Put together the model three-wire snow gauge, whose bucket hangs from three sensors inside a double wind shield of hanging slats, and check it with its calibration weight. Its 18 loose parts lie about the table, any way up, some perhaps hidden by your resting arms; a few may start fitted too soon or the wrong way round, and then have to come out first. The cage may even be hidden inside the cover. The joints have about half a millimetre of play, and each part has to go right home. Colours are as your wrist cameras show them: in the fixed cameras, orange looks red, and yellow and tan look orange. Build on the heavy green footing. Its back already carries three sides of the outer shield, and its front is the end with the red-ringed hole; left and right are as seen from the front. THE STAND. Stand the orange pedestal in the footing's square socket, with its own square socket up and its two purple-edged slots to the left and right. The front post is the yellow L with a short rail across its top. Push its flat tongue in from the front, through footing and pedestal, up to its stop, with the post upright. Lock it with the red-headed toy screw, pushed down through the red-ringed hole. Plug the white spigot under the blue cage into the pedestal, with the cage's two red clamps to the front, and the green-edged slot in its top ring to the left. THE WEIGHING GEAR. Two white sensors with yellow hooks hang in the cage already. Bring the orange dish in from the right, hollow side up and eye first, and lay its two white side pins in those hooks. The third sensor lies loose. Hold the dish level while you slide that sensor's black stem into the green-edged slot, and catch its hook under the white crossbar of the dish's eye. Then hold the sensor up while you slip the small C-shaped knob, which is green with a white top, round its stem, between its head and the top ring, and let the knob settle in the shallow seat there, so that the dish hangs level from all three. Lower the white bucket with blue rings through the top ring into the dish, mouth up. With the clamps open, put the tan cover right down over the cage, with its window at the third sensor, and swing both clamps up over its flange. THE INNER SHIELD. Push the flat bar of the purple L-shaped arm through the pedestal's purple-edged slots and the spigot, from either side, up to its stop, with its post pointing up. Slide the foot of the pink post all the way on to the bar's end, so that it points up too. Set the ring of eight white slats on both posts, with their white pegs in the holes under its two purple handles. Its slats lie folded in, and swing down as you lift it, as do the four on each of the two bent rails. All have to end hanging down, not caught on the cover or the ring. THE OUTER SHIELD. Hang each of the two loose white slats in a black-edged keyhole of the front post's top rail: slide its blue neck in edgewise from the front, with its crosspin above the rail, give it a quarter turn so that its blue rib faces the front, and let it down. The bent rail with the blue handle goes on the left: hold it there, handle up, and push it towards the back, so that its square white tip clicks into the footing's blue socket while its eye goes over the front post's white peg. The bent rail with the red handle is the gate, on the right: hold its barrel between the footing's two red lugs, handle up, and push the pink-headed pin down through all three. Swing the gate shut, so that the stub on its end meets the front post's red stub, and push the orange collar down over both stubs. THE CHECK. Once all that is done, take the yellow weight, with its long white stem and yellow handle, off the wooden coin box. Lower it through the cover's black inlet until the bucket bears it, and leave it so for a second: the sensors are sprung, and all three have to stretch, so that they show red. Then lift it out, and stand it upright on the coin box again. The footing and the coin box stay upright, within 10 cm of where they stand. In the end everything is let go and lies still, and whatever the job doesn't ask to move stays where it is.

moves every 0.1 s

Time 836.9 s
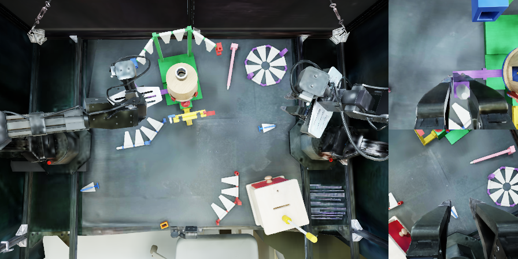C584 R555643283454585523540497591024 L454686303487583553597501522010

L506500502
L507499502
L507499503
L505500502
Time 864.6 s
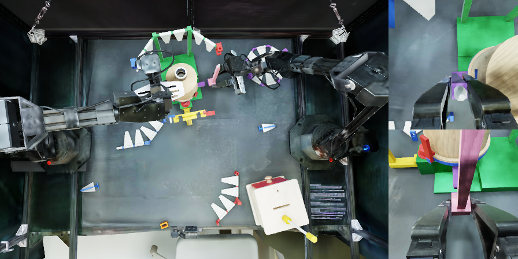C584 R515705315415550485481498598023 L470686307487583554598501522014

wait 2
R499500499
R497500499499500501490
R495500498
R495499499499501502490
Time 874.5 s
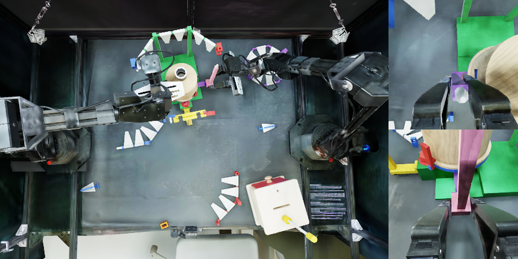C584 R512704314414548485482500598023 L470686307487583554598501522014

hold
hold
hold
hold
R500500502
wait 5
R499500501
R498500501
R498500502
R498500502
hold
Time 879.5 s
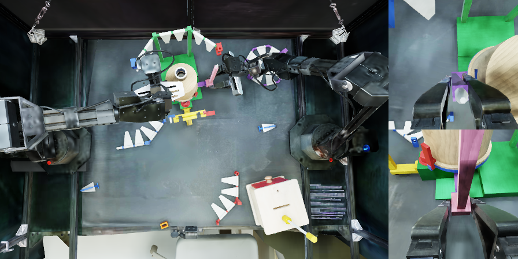C584 R512704314414548485482500598023 L470686307487583554598501522014

hold
hold
R501500502
R501500502
R500500502
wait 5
R500500502
R500500503
R500500502
R499500502
R500500502
R500500502
R500500502
R500500502
R500501502
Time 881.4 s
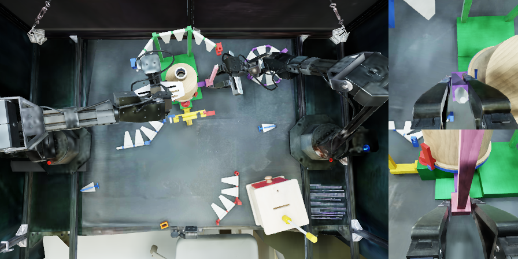C584 R512704314414548484482499598023 L470686307487583554598501522014

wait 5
R500502499
hold
hold
hold
hold
R499500499
R498500499
R498500499
R499500499
R499500499
R498500498
R498500498
hold
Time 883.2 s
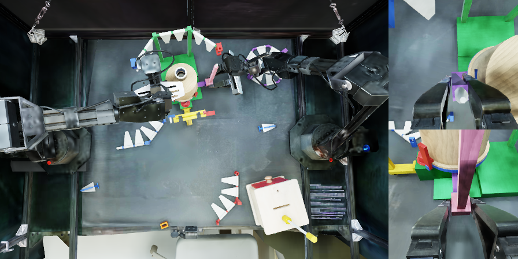C584 R512704314414548485482499598023 L470686307487583554598501522014

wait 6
R500500499501500500490
R500499499502500501490
hold
hold
R500499498
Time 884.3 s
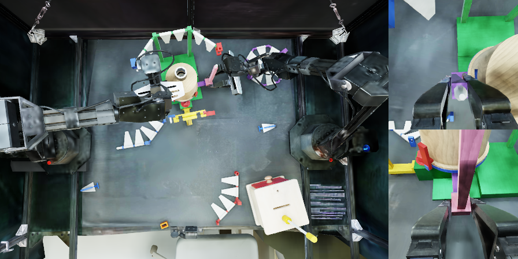C584 R512704315413548486483498598023 L470686307487583554598501522014

R501499498
hold
hold
hold
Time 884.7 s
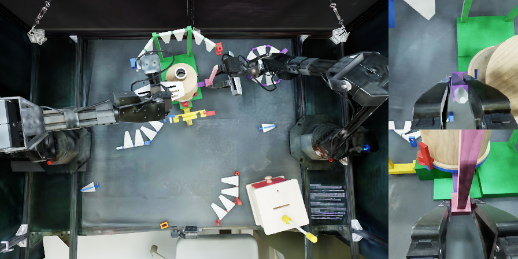C584 R512705314413548486483498598023 L470686307487583554598501522014

hold
R502499500
R503500501
R505501502
R505501501
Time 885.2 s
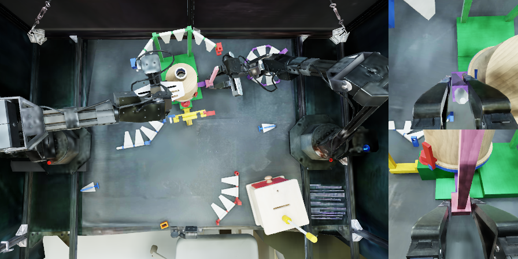C584 R512704313413547485482497598023 L470686307487583554598501522014

R504500503
R503500504
R503500504
R503501504
R503501505
R502501503
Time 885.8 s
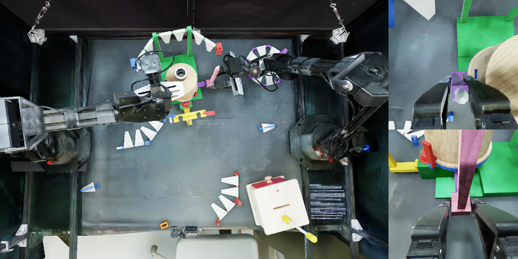C584 R513704314413547485482497598023 L470686307487583554598501522014

R501501502
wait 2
R499501500
R498502499
R496502499
R495502499
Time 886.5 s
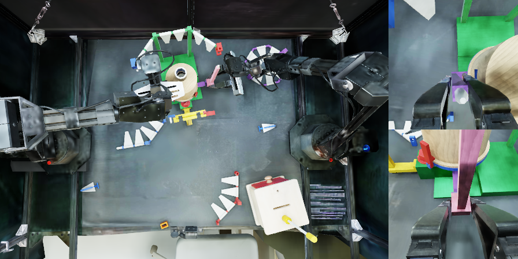C584 R513704314413547486483497598023 L470686307487583554598501522014

R494502498
R493502498
R492502497
R490502497
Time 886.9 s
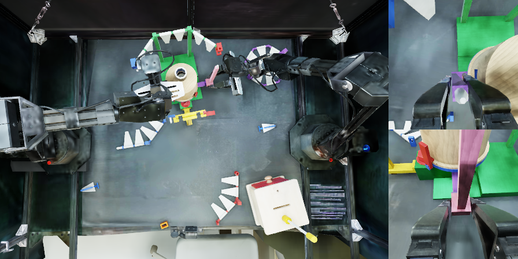C584 R512704314413547487483497599023 L470686307487583554598501522014

R492502497
R494501498
R495502498
R495502498
R494501498
R494501498
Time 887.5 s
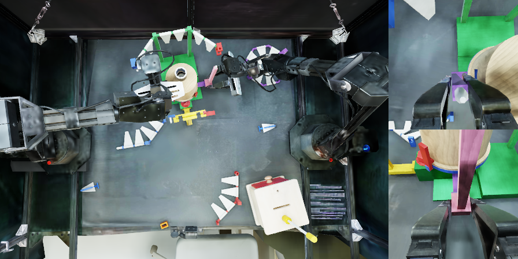C584 R511705314413548486483497598023 L470686307487583554598501522014

R496501498
R498500499
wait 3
R498500499
R496500499
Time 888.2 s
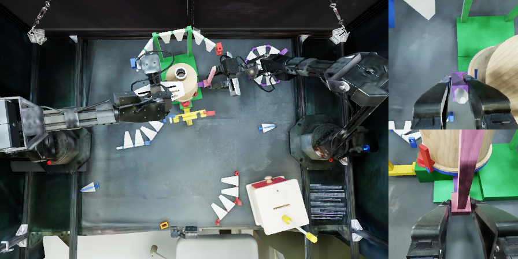C584 R510705314413548486482497598023 L470686307487583554598501522014

R496500499
R497501500
R497500500
R497500500
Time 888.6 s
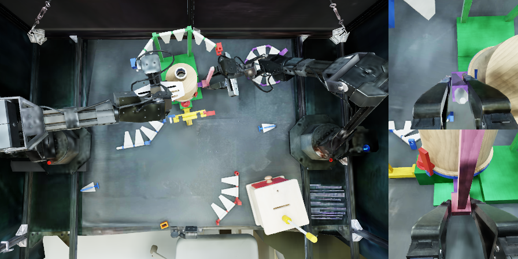C584 R509705313413548486482497598023 L470686307487583554598501522014

R496500500
R498501500
R498501500
R497500501
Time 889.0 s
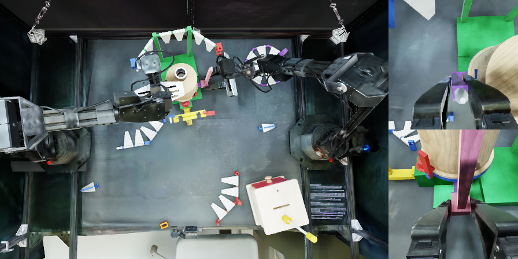C584 R508705313413547486482497598023 L470686307487583554598501522014

R496500500
R497500500
R497500499
R496500499
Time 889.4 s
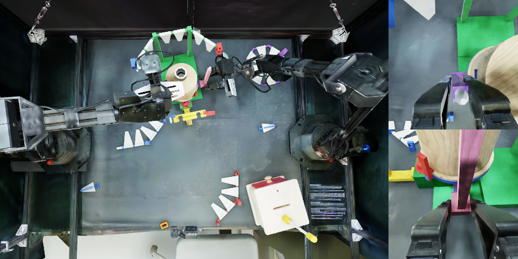C584 R507705313413548486482497598023 L470686307487583554598501522014

R495500499
R496500499
R500500500
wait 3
R499499500
R499498499
R498498499
R497498498
R497498498
R497498499
R497498499
R497498499
R497498499
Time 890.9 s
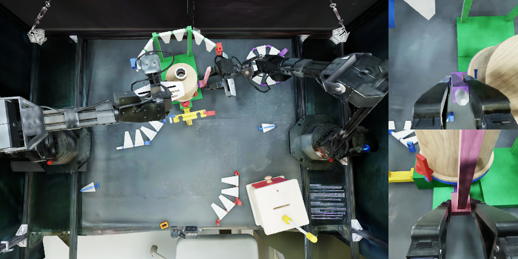C584 R506705313413548486483498598023 L470686307487583554598501522014

R497498499
R497498499
R497498499
R498499499
R499499500
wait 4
L500499500500500500486
L500499500500500500486
L501501500500500499491
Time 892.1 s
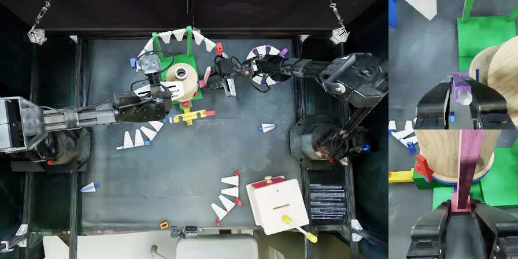C584 R506705313413548486483498598023 L470686307487583554598502522010

L501500500500500500491
L501500500500501500491
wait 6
R500500500500500500514
R500500500500500500514
R500500500500500500511
R502501500
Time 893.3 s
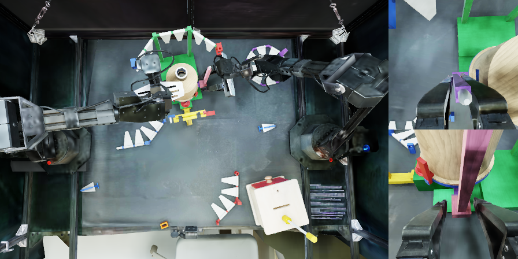C584 R506705313413547486482497598036 L470686307487583554598502521010

R502501501
R502501501
R502501501
R502501500
hold
hold
hold
hold
L502500501
L502500501
L502500501
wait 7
L502500501500500500514
L502500501500500500513
L501501500500500500510
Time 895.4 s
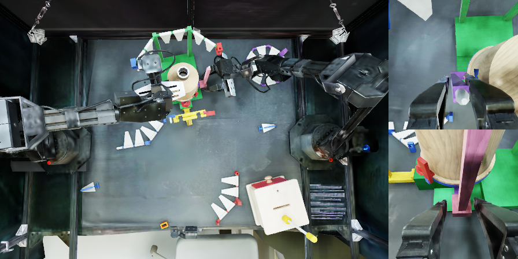C584 R506705313413548486482497598036 L471686308488583554598501521020

hold
hold
hold
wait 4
R505497501 L500495497
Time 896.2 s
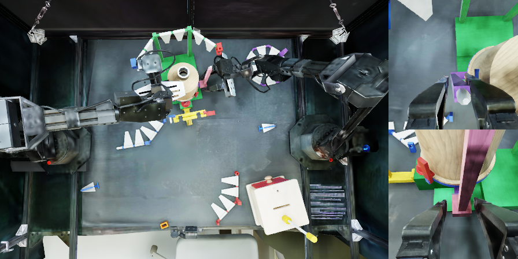C584 R506705313413548485482497598036 L470686308487583554598501521021

R510494501 L500490494
R514491503 L500486491499501500500
R515491504 L503482489
R514491502 L503478489
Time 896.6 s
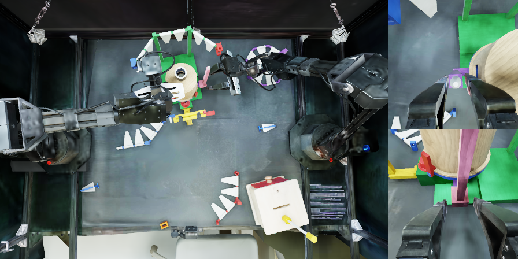C584 R511702314413548486482497598036 L470683305486584553598504521021

R509494501 L503482493
R518481494 L498476490496508499500
R529467489 L492469485493515500500
R528470492500501500495 L492472487494513499500
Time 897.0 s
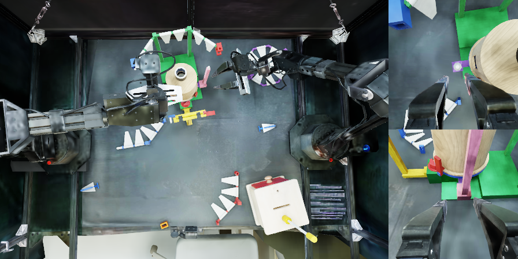C584 R518694312413547486482497598035 L469676302491586550599505510021

R521483495500502500495 L493482490496508499500
R516492496499503499500 L493490493497506500500
R515494497499503499500 L494491494498506500500
R515494499499504498500 L494492494498506500500
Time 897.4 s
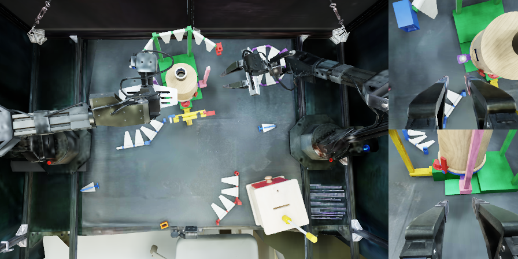C584 R523690311413547488485496599031 L468673300494587548600505502021

R515493499499504498500 L494492494497506500500
R515494499499503498500 L494492493497506500500
R510497500 L496493495498504500500
R509501504499504499500 L495493496498504500500
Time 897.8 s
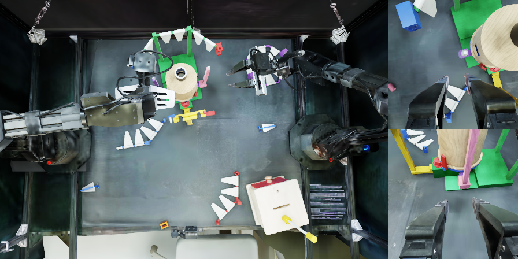C584 R528687311413549492488496599031 L466671298497589546600506495021

R510504508498506498500 L494493495498505500500
R512505511498508498500 L493491495498506499500
R513505512498508498500 L493491494497507499500
R513506512498508498500 L493492494497507500500
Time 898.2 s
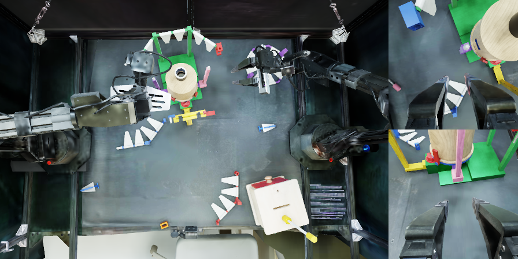C584 R532687315413550498496497600031 L465668297500590544599506487021

R513505513499508498500 L494492494497507500500
R508505509499506498500 L495495496498504500500
R509505509498506498500 L494495496499504499500
R510506510498507498500 L494494496499505499500
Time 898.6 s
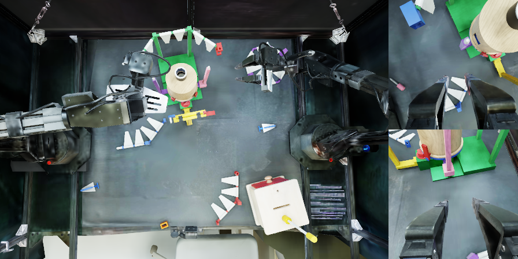C584 R536688318414552504503497600031 L463666295503591542598506480021

R513507512498508498500 L494493495498507499500
R513507512498508498500 L494493494497507499500
R513507513498508498500 L494493495498507499500
R513507512498508498500 L493493496498506500500
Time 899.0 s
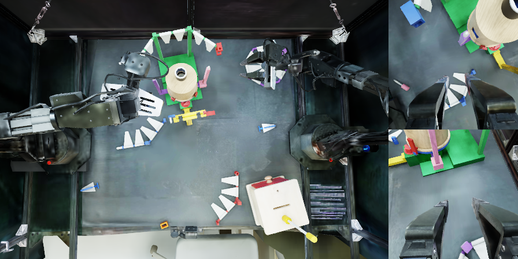C584 R540689322416553511511498599031 L462664293507591540596505471021

R508505509498506498500 L495495497498504500500
R509506508498506498500 L494496497498504500500
R511507508498506498500 L494496497498505499500
R514507510498508498500 L493494497499506499500
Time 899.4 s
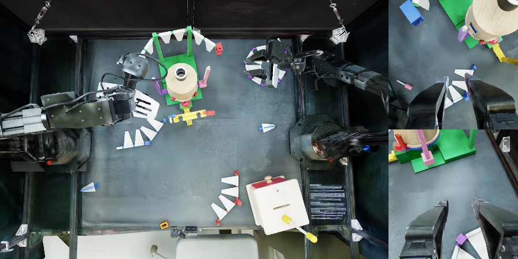C584 R543690325418555516518498598031 L461662292510592538594504465021

R515507511498509498500 L493494496499506499500
R514507510498508498500 L493494496498506499500
R514507510498508498500 L494495495498507499500
R510506507498506498500 L496496497498504499500
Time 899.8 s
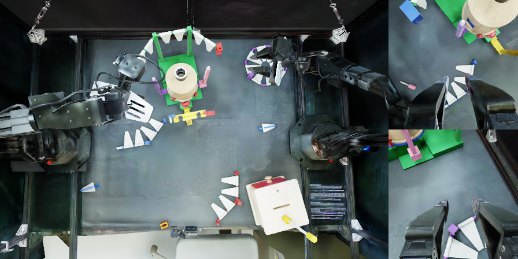C584 R548691329421556523526498596031 L459660290514593535590503457021

R510506507498506498500 L495497498499504499500
R512507507498507498500 L494497497499505499500
R515508508498508498500 L494495496499506499500
R516507509498508498500 L494495496498507499500
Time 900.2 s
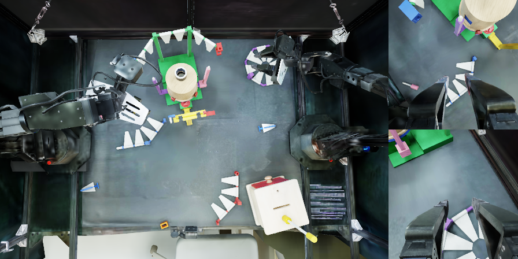C584 R552692332424558528533498594031 L458658289517593534587502451021

R516507509498508498500 L494496496498507499500
R516507509498508498500 L494495496499506499500
R510507506498506499500 L496497497499504499500
R511506505498506499500 L496498496499504499500
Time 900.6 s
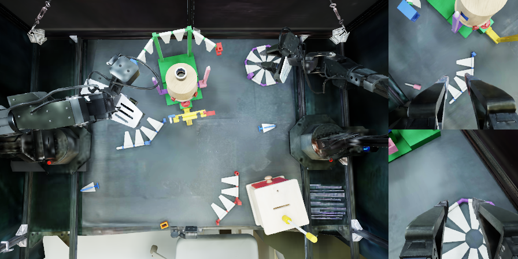C584 R556693334427560534540498591031 L456656287520593532583501445021

R513507505498506499500 L495498496499505500500
R516507507498507498500 L495497495499507499500
R516507507498508498500 L495497495499507499500
R516508506498508498500 L495497495499507499500
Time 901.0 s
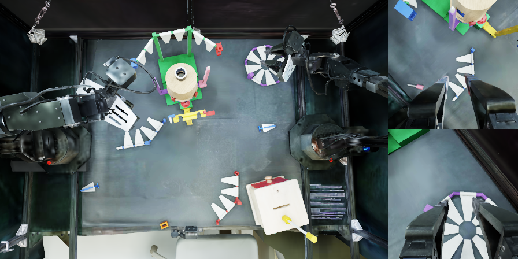C584 R561694337431561539547498588031 L454655286523593530579500438021

R517509506497508498500 L495497495499507499500
R512507505498506498500 L496498497499504499500
R512507503498506498500 L497498497499504499500
R513507503498506499500 L496499497499505499500
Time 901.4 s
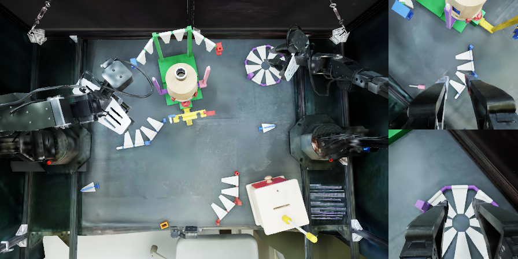C584 R566695338435562543553498584031 L453653284526592528574499433021

R516508504497508499500 L495498496499506499500
R518508505497508498500 L495497496499507499500
R518507505497508498500 L495497496499507499500
R517507504498508498500 L495498496499506499500
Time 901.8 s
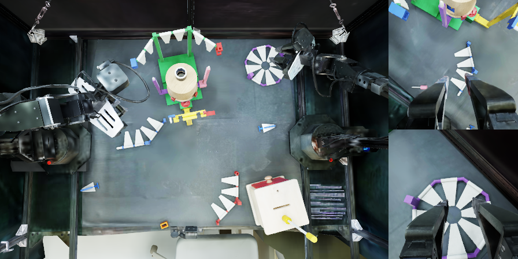C584 R571696340440564548561498579031 L452651283530592525568498426021

R512507503498505498500 L496500497499504499500
R512507502498505499500 L497500497500504499500
R514508501497506499500 L496499496500505499500
R517508502497508498500 L496498495500506499500
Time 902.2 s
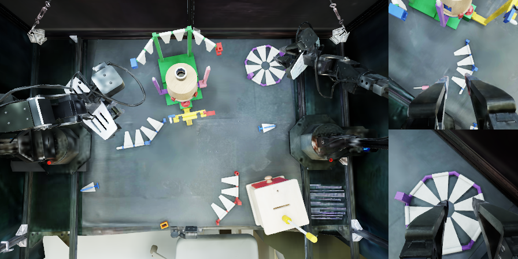C584 R576697341444565551566498575031 L450650282533591524563498423021

R518508502498508498500 L496499494499507499500
R518508502498508498500 L496499494499507498500
R518508502497508498500 L496499495500507498500
R512507501497505498500 L497500497500504499500
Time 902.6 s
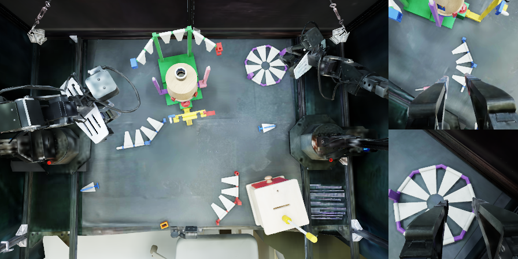C584 R581699343450567555572498569031 L448648280537590522557497418021

R512507500497505499500 L498500496499504499500
R514508499498506499500 L497500496500506499500
R517509499497507498500 L497500495500507499500
R517508500497507498500 L497500496500506499500
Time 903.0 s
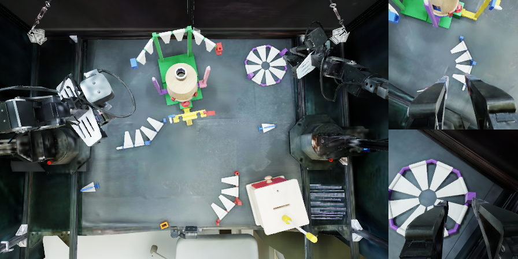C584 R586700343454568557577497564031 L447647278540590520550497414021

R516508499497507498500 L498500496500505499500
R514508499497506499500 L497500497500505499500
R512507499497506499500 L498500496499505499500
R509507499498505499500 L499502498499503500500
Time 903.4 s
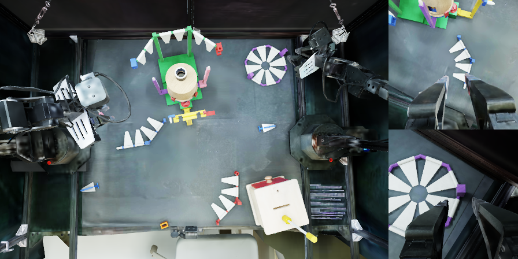C584 R590700343459570559581497559031 L446646277542589518545497411021

R505506499498503500500 L498501497499504499500
R502505499 L497501496500506499500
R501505499 L497499495500506498500
R500505499 L497500495500506498500
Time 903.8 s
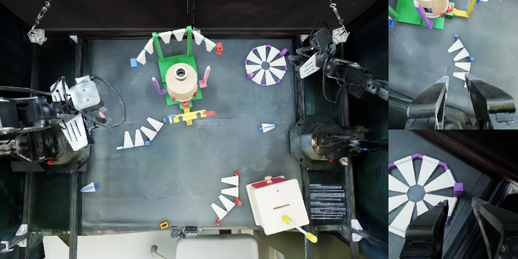C584 R591701343460570560582497558031 L444645275545588516538497408021

R500505499 L498500496500505499500
R500505499 L499501496500505499500
R500504499 L499502497500504500500
R500502500 L499502497500504499500
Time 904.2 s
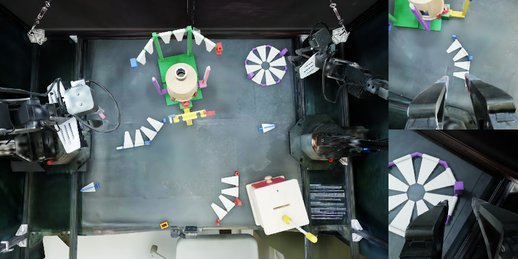C584 R591702343460570559582498557031 L443644274548587514532498405021

L499502496500504499500
L499502496500504499500
L500501496500504499500
L500502496500504499500
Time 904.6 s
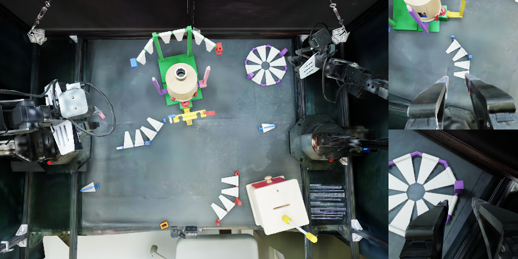C584 R591702343461571559582498557031 L442643273550585514528499404021

L500501496500504499500
L500502496500504499500
L500502496500504500500
L500502495500505500500
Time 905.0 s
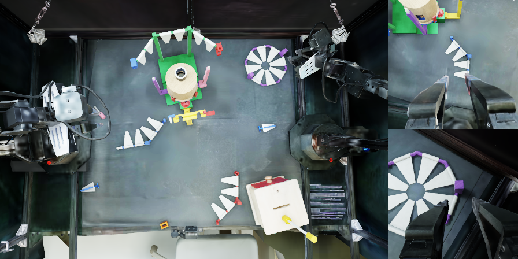C584 R591702343461571559582498557031 L441642272552584513523500403021

L500502496499504500500
L501502497
L502504498
L502505499
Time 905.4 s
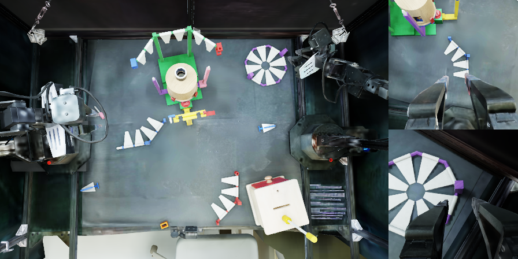C584 R591702343461571559582498557031 L441642272553584511521500402021

L502505499
L502504499
L502503500
L502502500
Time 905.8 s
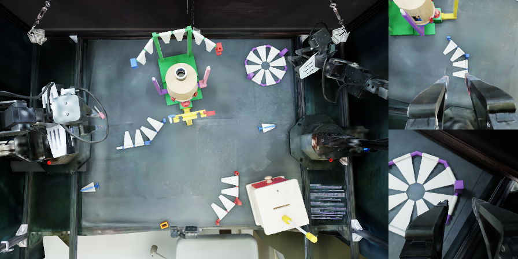C584 R591702343461571559582498557031 L441642271553584510521499402021

L501502500
hold
hold
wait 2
R499503503
